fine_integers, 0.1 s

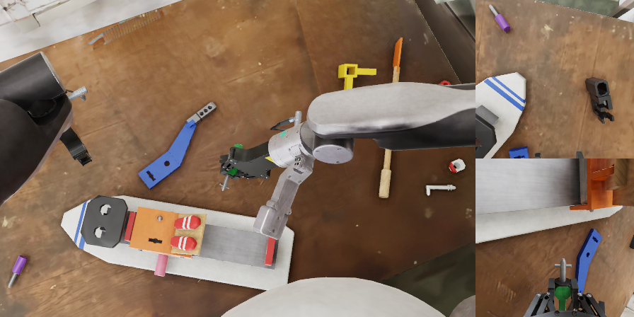R 372 -90 87, 23 56 -80, 54 60 58, 21. L 523 140 142, 5 5 -100, 99 11 5, 48. Camera 154 5 979, 25 -12 -96, -44 -90 0
37176,-9014,8726,9620,27773,9869,2052,52295,14020,14160,20945,23376,1100,4826

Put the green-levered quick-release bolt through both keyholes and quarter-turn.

36933,-8886,9361,7436,27692,10572,0,52288,14019,14160,20934,23382,1087,4770
